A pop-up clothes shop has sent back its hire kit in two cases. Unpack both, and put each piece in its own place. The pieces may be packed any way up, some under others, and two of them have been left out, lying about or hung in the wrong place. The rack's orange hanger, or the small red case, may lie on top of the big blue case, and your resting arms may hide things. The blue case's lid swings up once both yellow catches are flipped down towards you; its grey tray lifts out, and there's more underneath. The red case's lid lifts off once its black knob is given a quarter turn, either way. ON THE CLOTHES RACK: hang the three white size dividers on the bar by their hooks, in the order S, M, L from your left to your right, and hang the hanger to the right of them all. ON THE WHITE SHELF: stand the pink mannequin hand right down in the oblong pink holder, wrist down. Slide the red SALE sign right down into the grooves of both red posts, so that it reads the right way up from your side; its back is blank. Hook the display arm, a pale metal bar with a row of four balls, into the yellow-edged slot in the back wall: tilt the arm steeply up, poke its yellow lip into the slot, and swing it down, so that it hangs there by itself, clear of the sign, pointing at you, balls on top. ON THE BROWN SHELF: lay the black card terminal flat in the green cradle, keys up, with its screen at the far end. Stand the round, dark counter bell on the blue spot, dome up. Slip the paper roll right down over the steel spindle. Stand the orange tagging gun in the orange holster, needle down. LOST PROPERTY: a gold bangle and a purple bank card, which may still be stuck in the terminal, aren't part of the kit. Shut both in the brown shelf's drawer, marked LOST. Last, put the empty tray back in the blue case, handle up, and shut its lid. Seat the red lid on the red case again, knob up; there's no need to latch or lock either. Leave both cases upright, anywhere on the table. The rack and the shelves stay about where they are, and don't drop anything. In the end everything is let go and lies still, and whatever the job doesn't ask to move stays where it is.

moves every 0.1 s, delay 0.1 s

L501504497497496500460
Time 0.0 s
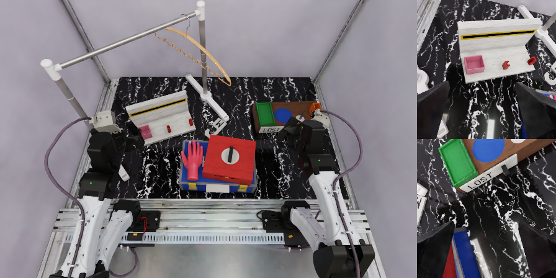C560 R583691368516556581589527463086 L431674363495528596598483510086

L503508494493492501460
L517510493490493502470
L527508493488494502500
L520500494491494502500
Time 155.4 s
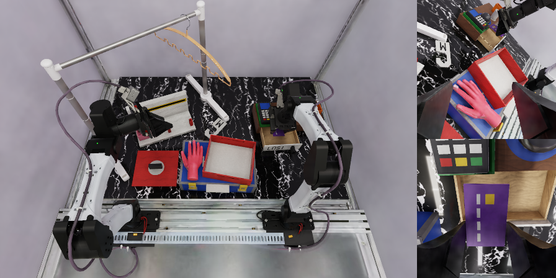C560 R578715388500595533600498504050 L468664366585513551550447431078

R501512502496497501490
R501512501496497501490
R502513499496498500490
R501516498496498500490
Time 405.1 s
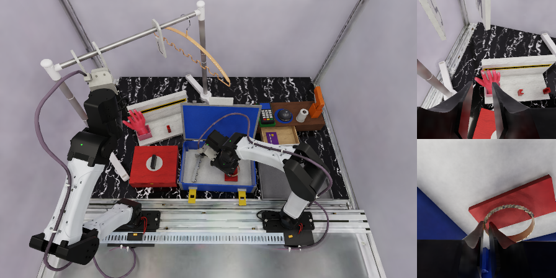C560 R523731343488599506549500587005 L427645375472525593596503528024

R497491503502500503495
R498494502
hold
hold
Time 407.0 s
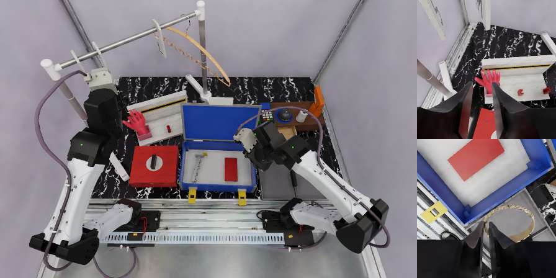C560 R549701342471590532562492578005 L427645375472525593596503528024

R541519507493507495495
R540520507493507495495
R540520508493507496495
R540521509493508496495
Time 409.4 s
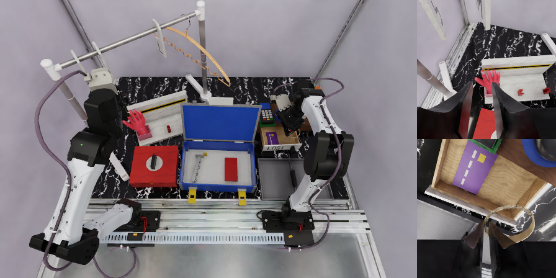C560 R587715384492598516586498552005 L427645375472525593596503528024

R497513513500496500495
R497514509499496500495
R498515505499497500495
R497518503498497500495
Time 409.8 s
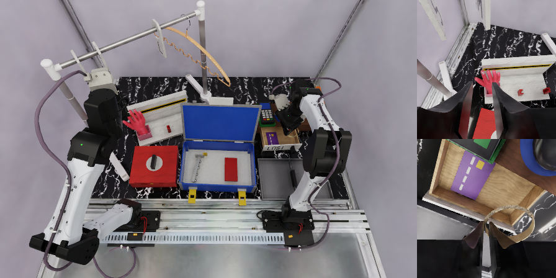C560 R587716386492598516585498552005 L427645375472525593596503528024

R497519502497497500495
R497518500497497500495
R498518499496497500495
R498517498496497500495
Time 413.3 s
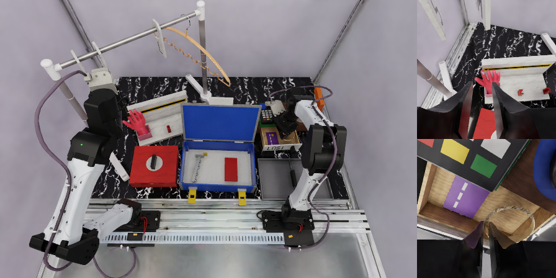C560 R586728388492598517584497555005 L427645375472525593596503528024

R499512504
R499512502
R499513500500500501495
R498515497
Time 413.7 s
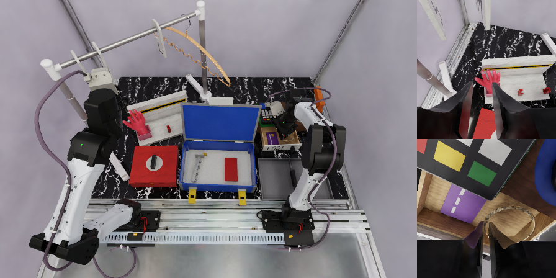C560 R586730388492598518584496555005 L427645375472525593596503528024

R498514497498500501495
R498512498
R499509500
R499509500
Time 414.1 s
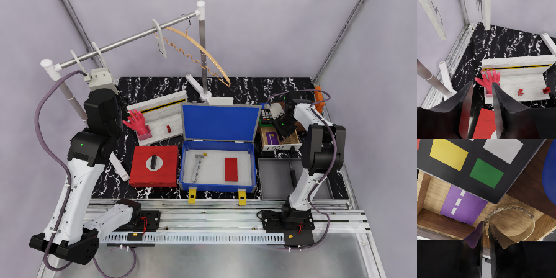C560 R586731387492598518584497555005 L427645375472525593596503528024

R499509500
R499509500
R499509500
R498509500
R499508499
R498506498
R499502499
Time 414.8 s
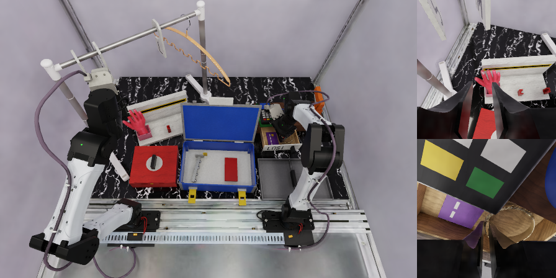C560 R586733387492598516584498555005 L427645375472525593596503528024

hold
hold
hold
hold
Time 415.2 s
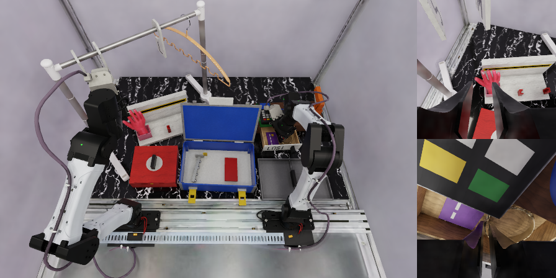C560 R586734387491598516584498555005 L427645375472525593596503528024

R500499500501500500518
R500499500500500500518
R500499500500500500516
hold
hold
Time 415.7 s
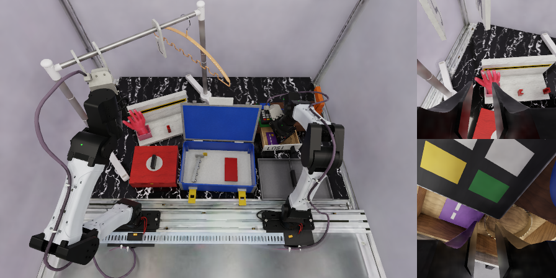C560 R586734387491598516584498555022 L427645375472525593596503528024

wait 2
R500499498
R500499496499500500500
R500493494498500501500
R500486491497500501500
R500477492
R500468495
R502460504505502500500
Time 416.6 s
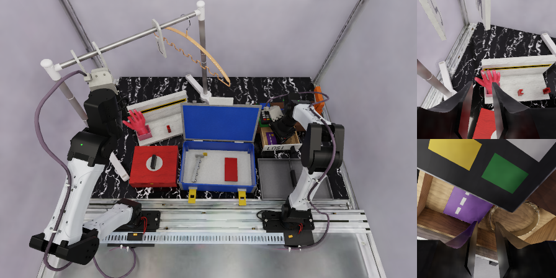C560 R585732384490599511583502555022 L427645375472525593596503528024

R503456507509504501500
R506461505514508502500
R510467504517513503500
R515475496518517505500
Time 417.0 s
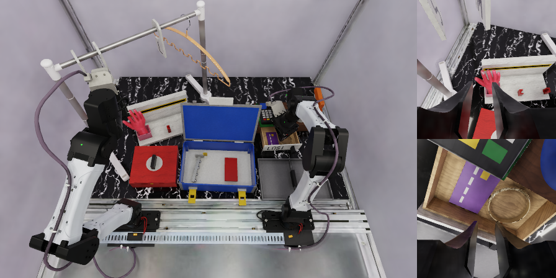C560 R586723385490597520586498552022 L427645375472525593596503528024

R516483490519520506500
R517486486519521506500
R516485487520521506500
R516483489520521506518
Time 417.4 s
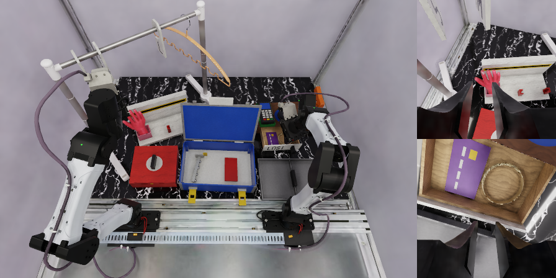C560 R591721378491593535594497534022 L427645375472525593596503528024

R517484489520521506518
R516486491519519505512
R516487493517517504500
R513494500515513503500
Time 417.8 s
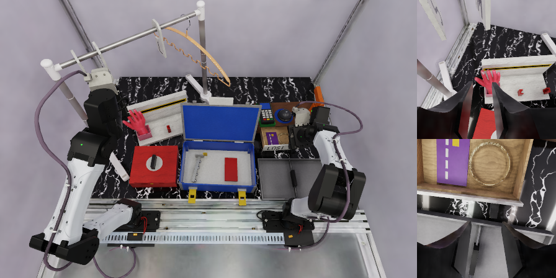C560 R596718371494587549599498515039 L427645375472525593596503528024

R510499505513510502500
R507503508510507501500
R505503508507505500500
R504500508506503500500
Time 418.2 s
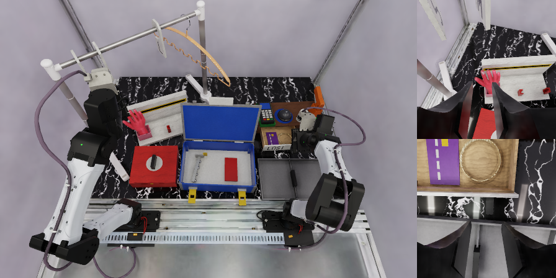C560 R597721370496584554600499508039 L427645375472525593596503528024

R504501506505503500500
R503503503503502500500
R503505502
R503503503
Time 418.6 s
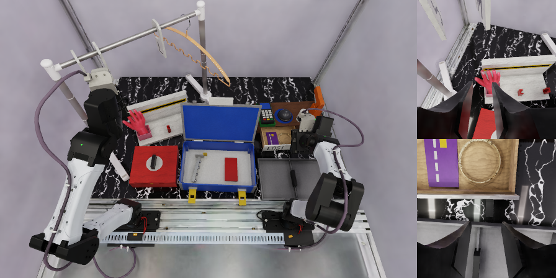C560 R597722370496584555600499508039 L427645375472525593596503528024

R503501504502502500500
R504498505502502500500
R504497505503502500500
R504497505503502500500
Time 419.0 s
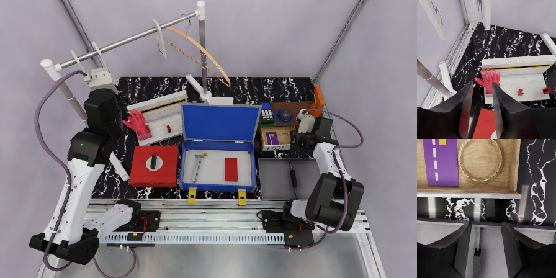C560 R597723370496584555600500507039 L427645375472525593596503528024

R504498506503502500500
R503498505
R502498504
R501499502
hold
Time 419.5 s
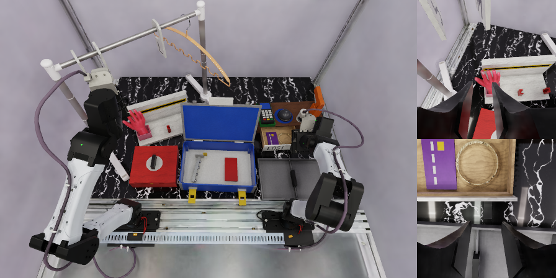C560 R598722371497582557600499506039 L427645375472525593596503528024

hold
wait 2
R501505503500500499500
R502508507502500499500
R502512507
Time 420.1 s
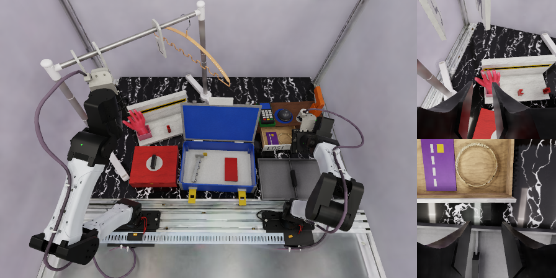C560 R598722372498582558600499506039 L427645375472525593596503528024

R501514505
R500512504
R500510505
R500510505
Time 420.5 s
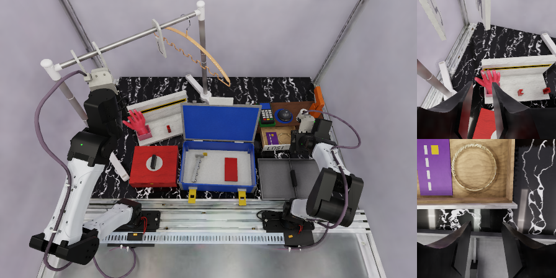C560 R599726373498581558600499505039 L427645375472525593596503528024

R499510505
R499511504499500499500
R499510503
R500508502
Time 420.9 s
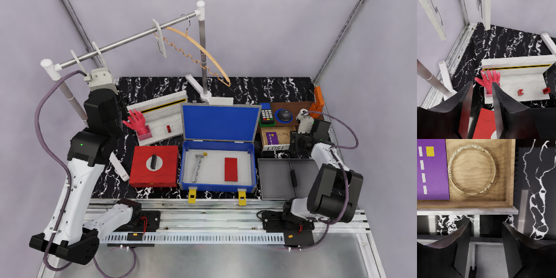C560 R599729374498581558600499505039 L427645375472525593596503528024

R499508500
R498509499498499499500
R498509498
R498506499
